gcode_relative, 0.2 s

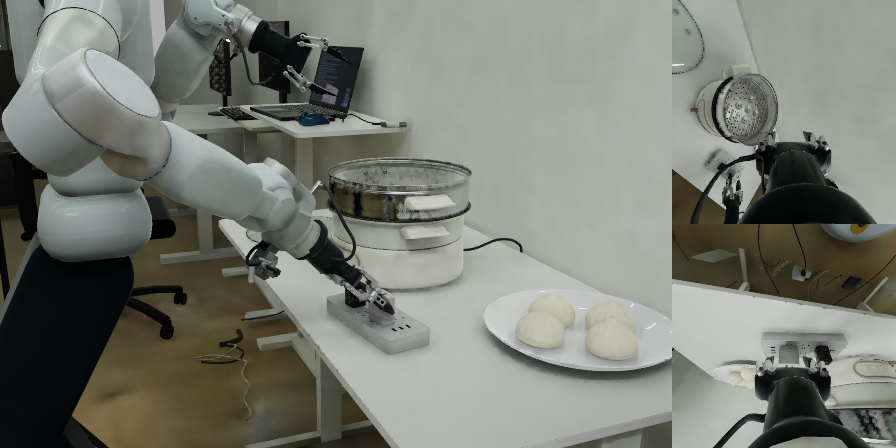R 408 -279 60, 70 10 -71, -13 99 1, 69. L 465 34 404, 80 -40 -44, 40 -19 90, 66. Camera -47 -1260 501, 35 90 -27, 93 -36 0

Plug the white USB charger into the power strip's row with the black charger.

T1 G91 G1 X-0.9 Y0.4 Z2.4 A0.0 B0.0 C0.0 S69.7
T2 G91 G1 X0.0 Y0.0 Z0.0 A0.0 B0.0 C0.0 S66.2
